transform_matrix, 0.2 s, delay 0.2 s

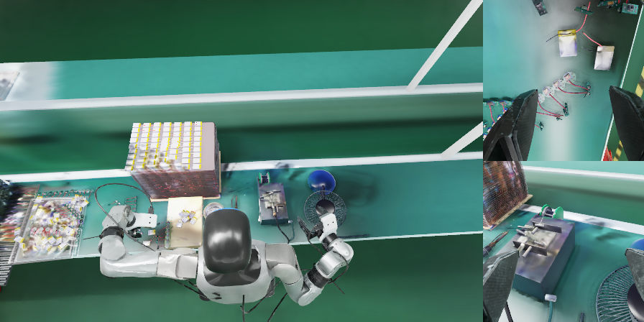R 164 -281 181, 89 38 -27, 38 -92 -5, 82. L 176 358 77, -1 -4 -100, -100 0 1, 52. Camera -121 -16 1073, 50 -3 -86, -6 -100 0
right matrix: 0.265 0.380 0.886 0.164 0.054 -0.924 0.380 -0.281 0.963 -0.053 -0.265 0.181; gripper: 0.082
left matrix: -0.001 -1.000 -0.006 0.176 -0.999 0.001 -0.037 0.358 0.037 0.006 -0.999 0.077; gripper: 0.052

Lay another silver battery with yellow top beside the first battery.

done
